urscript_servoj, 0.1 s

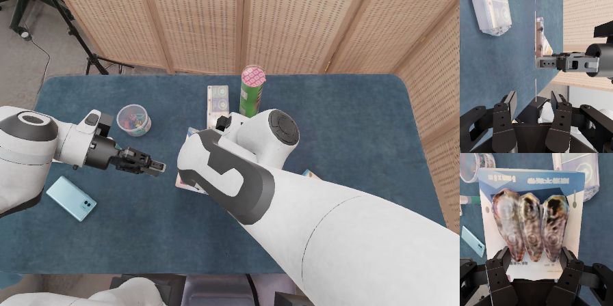R joints 16 1 24 -143 57 153 -54, 375 111 174, 0 50 -87, 0 -87 -50, 62. L joints 1 -9 28 -152 -47 102 11, 337 228 221, -1 -87 -50, 0 -50 87, 46. Camera 152 3 862, 37 7 -93, 15 -99 -1
servoj([0.2822, 0.0154, 0.4261, -2.5015, 0.9864, 2.6783, -0.9399]) # right
rq_move(69) # right
servoj([0.0134, -0.1588, 0.4854, -2.6505, -0.8257, 1.7754, 0.1889]) # left
rq_move(118) # left

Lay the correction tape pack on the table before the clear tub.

rq_move(188) # right
servoj([-0.0127, -0.1572, 0.4682, -2.6819, -0.8638, 1.8151, 0.1999]) # left
